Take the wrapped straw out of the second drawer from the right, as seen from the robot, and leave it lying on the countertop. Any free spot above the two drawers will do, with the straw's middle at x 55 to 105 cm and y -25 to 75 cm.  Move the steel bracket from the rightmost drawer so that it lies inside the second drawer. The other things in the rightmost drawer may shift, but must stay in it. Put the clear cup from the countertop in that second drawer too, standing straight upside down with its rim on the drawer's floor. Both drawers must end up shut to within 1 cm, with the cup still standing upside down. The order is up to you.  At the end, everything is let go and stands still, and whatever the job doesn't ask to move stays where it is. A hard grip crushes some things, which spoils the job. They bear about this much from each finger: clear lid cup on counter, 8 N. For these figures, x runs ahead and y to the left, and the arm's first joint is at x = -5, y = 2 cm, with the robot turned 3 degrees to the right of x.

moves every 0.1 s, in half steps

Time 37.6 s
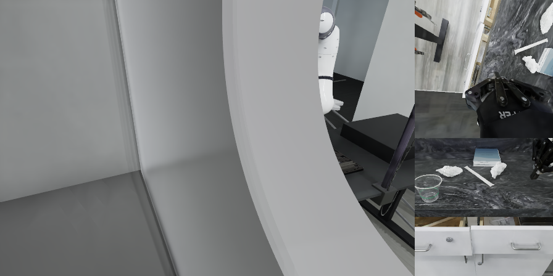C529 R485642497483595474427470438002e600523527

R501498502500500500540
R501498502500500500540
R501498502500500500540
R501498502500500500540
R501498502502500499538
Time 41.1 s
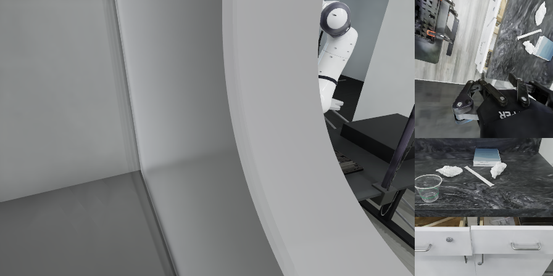C529 R495610539483595474426471439070e621520532

R494502574497492499500
R493504579497490499500
R493506588497490499500
R490506574499490498500
R492506577499492498500
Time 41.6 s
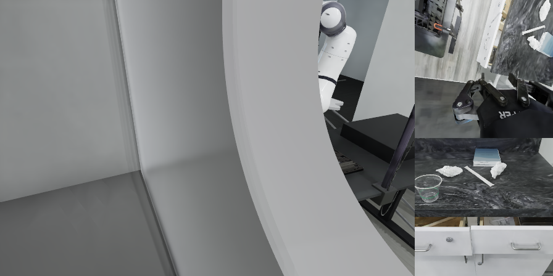C529 R497609554484595474427470439070e619520534

R491506580498490496500
R492506591498490496500
R489506576497492499500
R488506579497492499500
R490506583497490499500
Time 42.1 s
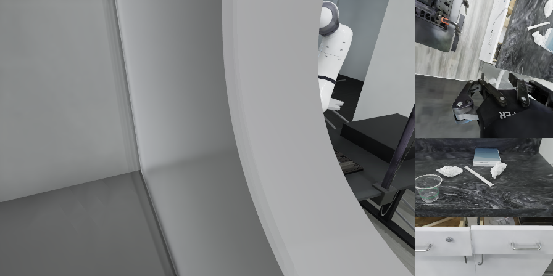C529 R498610568485595473427471438070e615520537

R491504592497490499500
R489506576497492499500
R488506579497492499500
R487506582497490499500
R489506593497490499500
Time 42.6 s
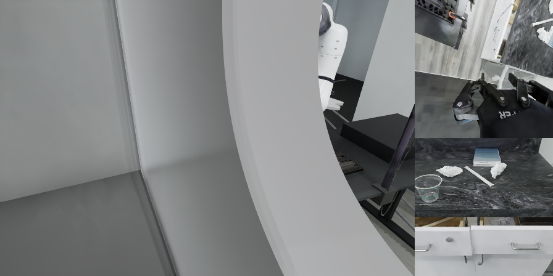C529 R500609581485595472428471438070e611521539

R487506577497490499500
R487508580497492499500
R486508583497492499500
R486506592496490500500
R485506577496492500500
